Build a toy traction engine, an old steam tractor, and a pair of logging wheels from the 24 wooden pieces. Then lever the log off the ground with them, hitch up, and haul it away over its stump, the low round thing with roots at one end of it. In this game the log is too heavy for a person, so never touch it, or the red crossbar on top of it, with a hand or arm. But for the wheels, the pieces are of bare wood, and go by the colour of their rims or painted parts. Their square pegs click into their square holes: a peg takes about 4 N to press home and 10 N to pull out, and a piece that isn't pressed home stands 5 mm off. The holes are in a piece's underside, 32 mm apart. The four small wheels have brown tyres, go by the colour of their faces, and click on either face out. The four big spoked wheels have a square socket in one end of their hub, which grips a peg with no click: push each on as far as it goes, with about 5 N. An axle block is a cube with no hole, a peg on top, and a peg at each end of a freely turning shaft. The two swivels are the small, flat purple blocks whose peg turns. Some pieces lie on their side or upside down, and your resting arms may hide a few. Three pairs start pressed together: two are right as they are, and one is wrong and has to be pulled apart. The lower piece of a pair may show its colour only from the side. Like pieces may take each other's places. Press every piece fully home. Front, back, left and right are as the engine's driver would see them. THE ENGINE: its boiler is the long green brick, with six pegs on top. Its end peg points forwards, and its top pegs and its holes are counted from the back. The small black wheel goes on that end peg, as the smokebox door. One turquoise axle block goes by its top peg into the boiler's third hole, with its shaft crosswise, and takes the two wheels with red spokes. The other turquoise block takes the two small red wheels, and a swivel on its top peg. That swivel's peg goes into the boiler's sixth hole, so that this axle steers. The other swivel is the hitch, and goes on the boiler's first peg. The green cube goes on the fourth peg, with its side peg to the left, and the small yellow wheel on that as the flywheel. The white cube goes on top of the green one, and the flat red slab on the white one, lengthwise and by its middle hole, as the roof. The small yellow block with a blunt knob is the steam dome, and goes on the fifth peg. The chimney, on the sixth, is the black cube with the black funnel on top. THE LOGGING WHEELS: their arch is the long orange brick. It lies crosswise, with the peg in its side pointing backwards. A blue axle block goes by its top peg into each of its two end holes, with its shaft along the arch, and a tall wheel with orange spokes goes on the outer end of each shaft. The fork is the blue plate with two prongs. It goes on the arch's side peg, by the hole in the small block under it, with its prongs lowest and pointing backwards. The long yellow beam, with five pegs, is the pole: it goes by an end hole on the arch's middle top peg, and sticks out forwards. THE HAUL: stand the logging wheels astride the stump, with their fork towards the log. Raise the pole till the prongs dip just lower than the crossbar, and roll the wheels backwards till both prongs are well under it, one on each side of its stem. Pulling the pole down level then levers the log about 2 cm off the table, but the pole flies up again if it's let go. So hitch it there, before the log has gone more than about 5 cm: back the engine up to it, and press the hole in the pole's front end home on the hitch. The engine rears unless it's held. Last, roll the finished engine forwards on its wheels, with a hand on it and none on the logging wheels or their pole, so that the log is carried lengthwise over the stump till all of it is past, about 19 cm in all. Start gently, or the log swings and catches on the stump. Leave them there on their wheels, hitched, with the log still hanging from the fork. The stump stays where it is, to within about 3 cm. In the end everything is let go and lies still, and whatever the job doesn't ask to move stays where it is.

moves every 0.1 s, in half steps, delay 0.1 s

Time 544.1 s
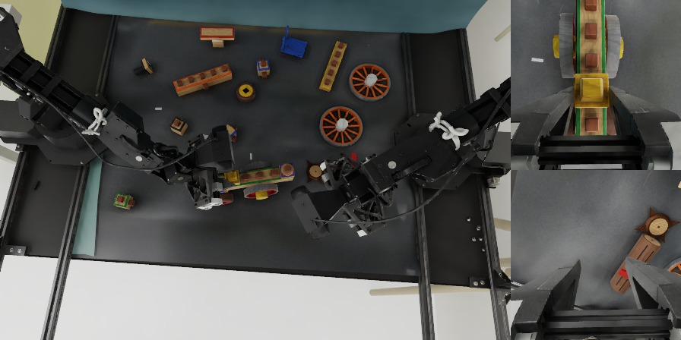C574 R548667283501600494458506590043 L486681299561579500512490401030

L502496500
L502496500
L498510500500500502490
L494526502502500504490
L494532504
L494534504
L490538502
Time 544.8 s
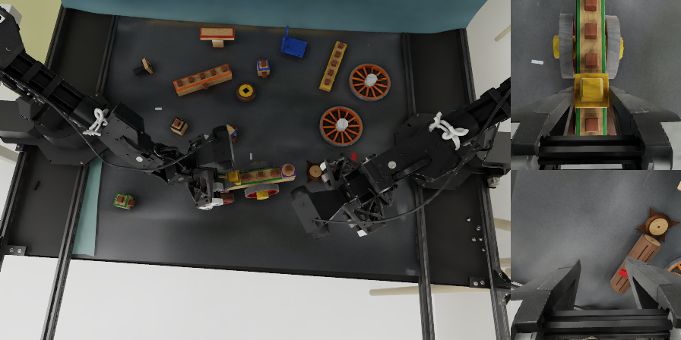C574 R548667283501600494458506590043 L487681299562578500512490401030

L488542501500502506490
L486546501500502506490
L484546499500502506490
L482552503500500508490
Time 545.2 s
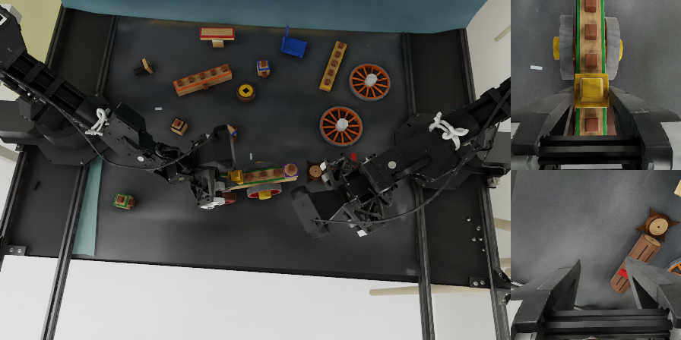C574 R548667283501600494458506590043 L489681299565576499511489401030

L480556501500502510490
L482546499500502510490
L484538497500500508490
L482538497500500510490
